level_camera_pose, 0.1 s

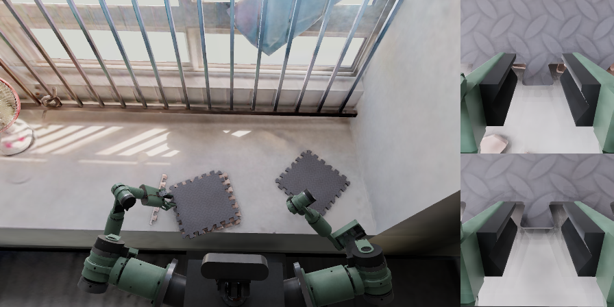R 348 1355 498, 35 87 36, 71 1 -70, 33. L -313 1326 509, 46 87 18, 37 0 -93, 33. Camera 1380, -1 86 51, 100 1 0
R587839374535587536571501430033 L422832377546587518537500407033

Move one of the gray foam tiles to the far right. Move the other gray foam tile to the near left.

R587839375535587536571500430034 L422832377546587519538500407034
